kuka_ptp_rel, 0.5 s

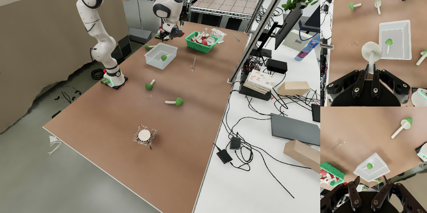R joints 16 -4 15 -117 28 104 65, 360 -165 345, -33 31 -89, -68 -73 -1, 80. L joints -40 -26 -2 -142 -10 132 57, 343 192 340, 16 -27 -95, -98 3 -18, 19. Camera 851 -1144 874, -31 51 -80, 87 48 -2

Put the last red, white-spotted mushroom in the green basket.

R: PTP_REL {A1 -1.26, A2 -1.52, A3 -1.15, A4 -0.82, A5 -8.63, A6 -0.04, A7 -18.58}
R: GRIP(79.8)
L: PTP_REL {A1 4.76, A2 -4.88, A3 4.80, A4 -2.45, A5 1.32, A6 -4.59, A7 3.27}
L: GRIP(0.0)
